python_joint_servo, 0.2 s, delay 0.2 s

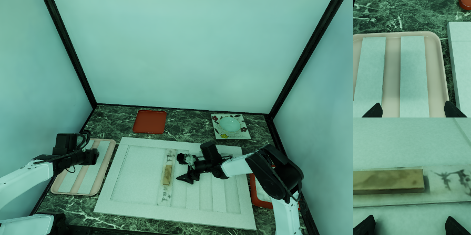R joints 40 122 58 21 -40 -30, 304 -24 24, 4 85 -52, 100 -7 -3, 80. L joints 0 69 32 -13 0 0, 315 399 94, 64 0 -76, 0 -100 0, 72. Camera -111 -31 817, 69 5 -72, 8 -100 1
right.servo_j([0.698, 2.128, 1.019, 0.359, -0.704, -0.524])
right.gripper.move(0.080)
left.servo_j([-0.003, 1.198, 0.565, -0.233, -0.006, 0.002])
left.gripper.move(0.072)

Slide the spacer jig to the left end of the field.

right.servo_j([0.701, 2.166, 1.035, 0.417, -0.755, -0.543])
